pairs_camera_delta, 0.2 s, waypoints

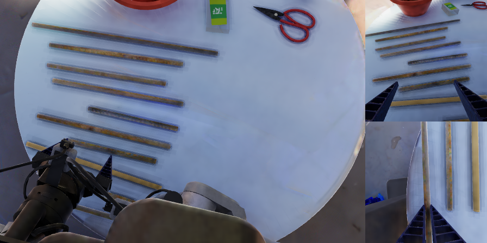R -92 236 1066, -45 23 87, 27 -89 37, 11. L -208 63 1030, 29 -62 73, 93 35 -7, 103. Camera 1143, 0 -21 -98

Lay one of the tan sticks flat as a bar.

R: position x=+18 y=-15 z=+3 rotation rx=+0.5 ry=+0.4 rz=+3.6 grip=-11
